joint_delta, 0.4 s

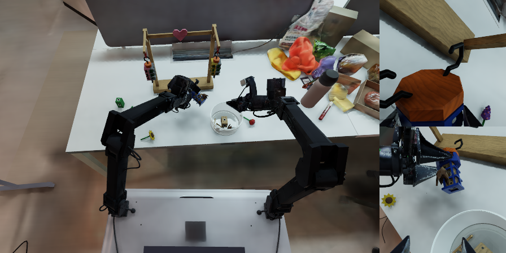R joints 1 92 69 -23 -51 -6, 399 -150 184, 38 79 -48, 61 -61 -51, 43. L joints -31 120 92 -12 -3 -70, 505 15 104, 66 -34 -67, 39 -60 69, 52. Camera -95 13 865, 48 2 -87, 1 -100 -1

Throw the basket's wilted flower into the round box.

R451499398642376399501 L420462474541354564459
